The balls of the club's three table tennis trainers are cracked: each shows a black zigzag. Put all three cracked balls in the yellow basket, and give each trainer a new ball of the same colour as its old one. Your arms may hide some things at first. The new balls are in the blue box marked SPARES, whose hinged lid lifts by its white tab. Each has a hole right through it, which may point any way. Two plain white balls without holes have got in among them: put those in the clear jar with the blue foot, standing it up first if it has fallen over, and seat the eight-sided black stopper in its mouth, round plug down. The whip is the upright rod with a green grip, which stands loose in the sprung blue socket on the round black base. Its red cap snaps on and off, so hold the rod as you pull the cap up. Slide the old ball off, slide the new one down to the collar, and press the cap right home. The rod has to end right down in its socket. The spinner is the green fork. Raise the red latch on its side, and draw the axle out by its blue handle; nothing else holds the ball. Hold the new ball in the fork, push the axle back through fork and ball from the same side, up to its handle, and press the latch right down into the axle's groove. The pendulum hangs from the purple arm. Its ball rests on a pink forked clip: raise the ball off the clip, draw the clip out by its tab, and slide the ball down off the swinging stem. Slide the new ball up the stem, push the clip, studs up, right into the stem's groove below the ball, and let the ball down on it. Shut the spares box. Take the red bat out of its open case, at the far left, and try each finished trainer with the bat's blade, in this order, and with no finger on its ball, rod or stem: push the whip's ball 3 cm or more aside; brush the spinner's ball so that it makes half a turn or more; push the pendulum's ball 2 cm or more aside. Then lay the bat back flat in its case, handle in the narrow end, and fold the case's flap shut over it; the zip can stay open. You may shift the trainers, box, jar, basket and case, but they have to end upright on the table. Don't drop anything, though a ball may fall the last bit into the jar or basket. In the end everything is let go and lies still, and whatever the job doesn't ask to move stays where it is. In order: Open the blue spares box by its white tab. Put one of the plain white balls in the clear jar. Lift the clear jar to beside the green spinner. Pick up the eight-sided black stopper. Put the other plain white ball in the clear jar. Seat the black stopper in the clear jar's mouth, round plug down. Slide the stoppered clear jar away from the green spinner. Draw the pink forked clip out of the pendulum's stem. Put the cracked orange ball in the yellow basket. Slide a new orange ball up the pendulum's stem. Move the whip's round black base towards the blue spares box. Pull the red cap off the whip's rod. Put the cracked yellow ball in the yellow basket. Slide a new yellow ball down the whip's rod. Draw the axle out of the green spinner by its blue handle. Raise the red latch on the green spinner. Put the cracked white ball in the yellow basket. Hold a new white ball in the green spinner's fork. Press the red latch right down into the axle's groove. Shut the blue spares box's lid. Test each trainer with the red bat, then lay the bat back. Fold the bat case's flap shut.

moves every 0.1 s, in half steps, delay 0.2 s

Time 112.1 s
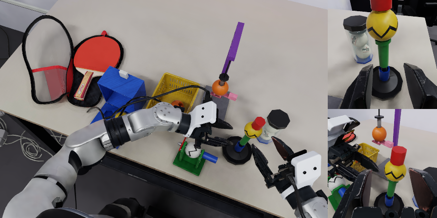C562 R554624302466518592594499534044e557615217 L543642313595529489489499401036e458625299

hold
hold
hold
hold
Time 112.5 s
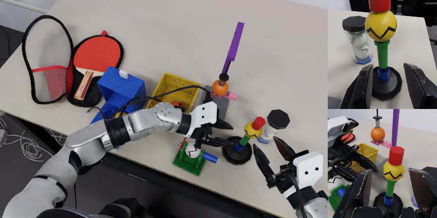C562 R554624302467518593594500534044e557615218 L543642313595529489488499401036e459625299

R501502513 L512502501500496500500
R504502524 L521502503501492502500
R504508538 L532506507499490503500
R504518538 L532508507499490503500
R501518530 L522512510499490503500
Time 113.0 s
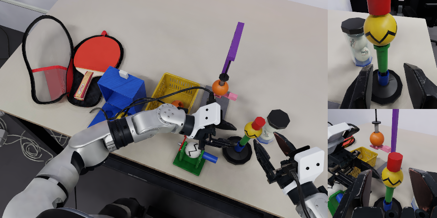C562 R555622306466515593594501534044e557616221 L546641312595528490490499400036e461625298

R498516525 L518510510501494502500
R495512522 L518508505
R492510521 L516508506
R493510519 L514508502
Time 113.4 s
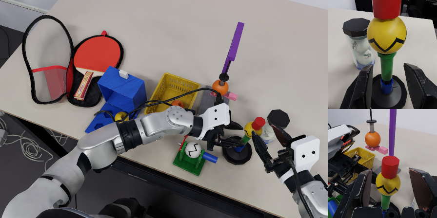C562 R554624311466516593594501534044e557618225 L551643313595529494494498400036e466625297

R495508513 L508506503
R495506513 L507506501
R494506516 L509506500
R493506519 L512506501
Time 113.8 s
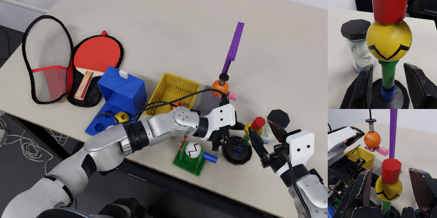C562 R554625313466517593594501534044e557619228 L553644314595529494495498400036e469624296

R495504513501500497460 L509504500500500500464
R496504506501500497460 L501504502501498502464
R497502503501500497470 L500502500501500502477
R495500504501500497478 L499502498501500502484
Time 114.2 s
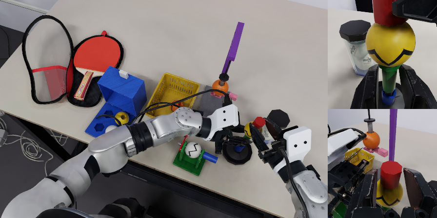C562 R553626315467517593594501534023e556619230 L555644314595529494495498400016e471624295

R495502504499500498479 L500502500500500500484
R495502502499500498479 L499502498500500500484
R496502502
hold
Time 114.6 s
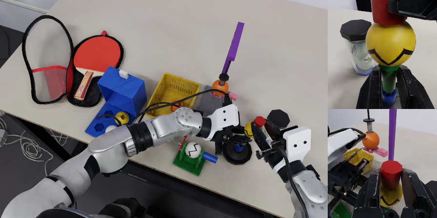C562 R553626315467517593594501533023e556619230 L554644314595530495495498400016e471624296

hold
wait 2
R498492501 L501504497
R498482501 L501506497
R500474500 L500506500
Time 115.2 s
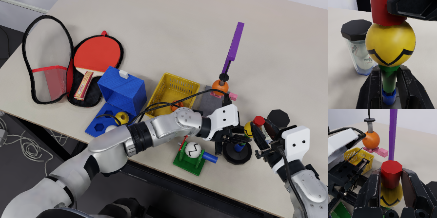C562 R553626315467517593594500533023e556619230 L554644314595529495496499400016e471624296

R500468500 L498506501
R500464500 L499506503
R501460502507498501490 L498504501
R501464502509498500490 L500506500
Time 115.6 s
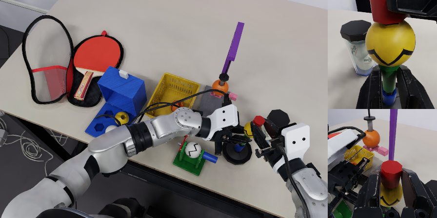C562 R553625315467521592594501533023e557618230 L554644314596529495495499400016e471624295

R500472500505500502490 L498504501
R505478498 L499504503
R504474498 L499504503
R504476498 L499504503
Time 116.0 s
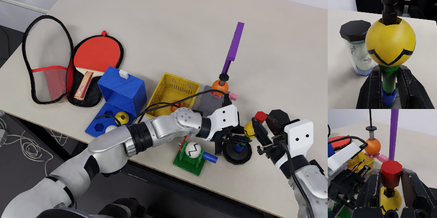C562 R553621315467519592594499534023e557616231 L554644314596529495495499400016e471624295

R502484499 L499504503
R502488499 L499504503
R502488499 L498504501
R502488499
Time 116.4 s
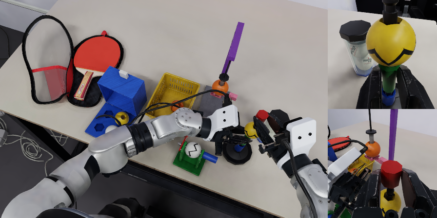C562 R553619315467519593594499533023e557616231 L555644313596529495495499400016e471624295

R502488499
R502490499
R502494499
R502496499
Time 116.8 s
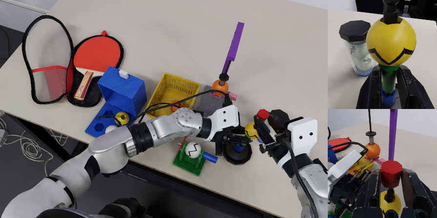C562 R553618315467518593594500533023e558616231 L555644313596529495495499400016e471624295

hold
hold
hold
hold
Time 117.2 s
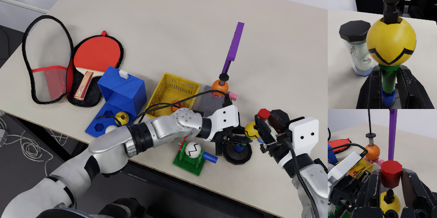C562 R553618315467518593594500533023e558615230 L555644313596529495495499400016e471624295

R512500488 L499500503500500500533
R525500478 L499500503500500500533
R542504461 L501494502502500499526
R552510454 L506478499505502496507
R557516448 L506476499
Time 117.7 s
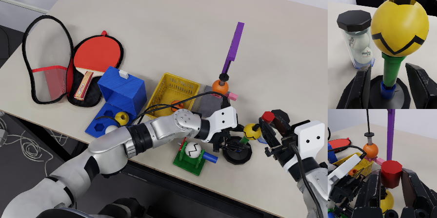C562 R557618312467518593594499533022e558615228 L554647314595532495496497400047e471624295

R555518451 L506480499503502501500
R539514465 L504486500
R533514472 L503482501
R530516475 L502476499
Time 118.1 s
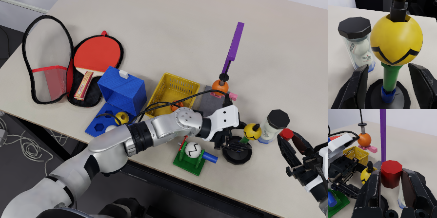C562 R565620304467517593594501533022e558614223 L554644313594532494494499400047e471623296

R527518477 L502474499
R516514486 L504470498
R507510492 L503468501
R505508496 L503468503
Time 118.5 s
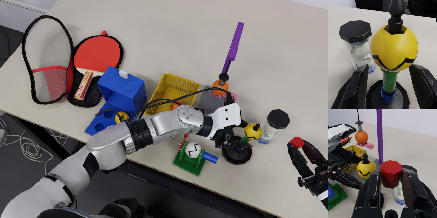C562 R569621301467516593594501534022e557614222 L554642313594533494494499400047e470622297

R503510497 L503472501
R503510497 L503478501
R503510497 L503478501
R504508498 L503476501
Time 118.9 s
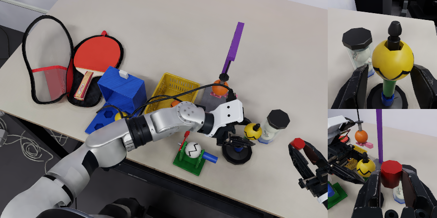C562 R569621300467516593594501534022e557614222 L554639313594533494494499400047e470620298

R502504499 L503472501
L503478501
L503484501
L501488502
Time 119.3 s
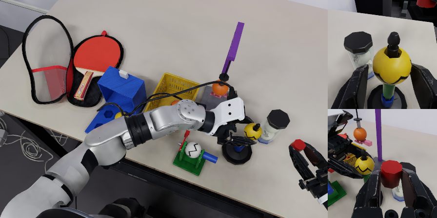C562 R570622300467517593594500533022e557614221 L554636313594533494494499400047e470619298

L501488502499500498486
L503488501499500498486
L503492501499500498492
L501496502499500498495
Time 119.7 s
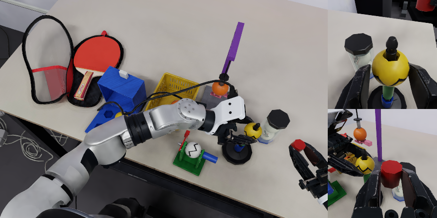C562 R570622300467517593594500533022e557614221 L555635313594533494494499400040e470619298

L501498502499500498495
L500498500501500497495
L500498500500500500505
hold
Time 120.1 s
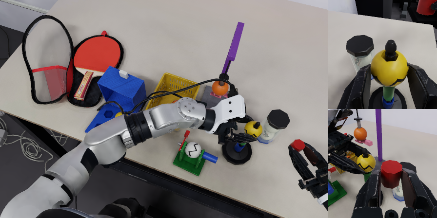C562 R569622300467517593594500533022e557614221 L555635314594532494494499400040e470618298

hold
hold
hold
L502486499
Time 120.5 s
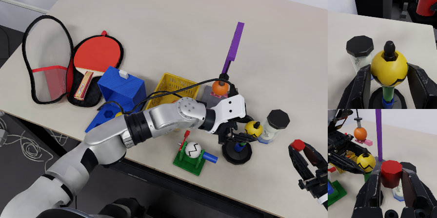C562 R569622300467517593594500533022e557614221 L555635314594532494494499400040e470618299

L502470499
L503452501
L503442503
L499438503
L495440502
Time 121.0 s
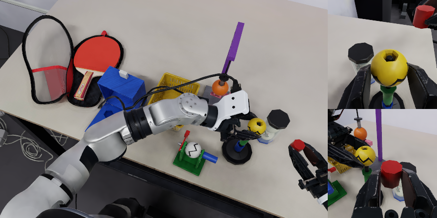C562 R569622300467517593594500533022e557614221 L555628314594532494493499400040e470615300

L467452509494494507500
L441464511490490511500
L449480508492490510500
L448490506492492512500
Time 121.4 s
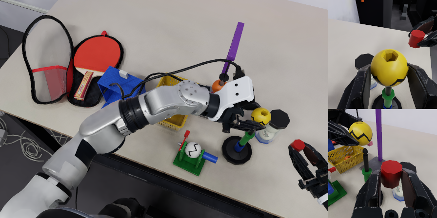C562 R569622300467517593594500533022e557614221 L550618316594535497497497400040e468609302

L438500519491488515500
L421502529490484518500
L429512537495484518500
L437520544499486518500
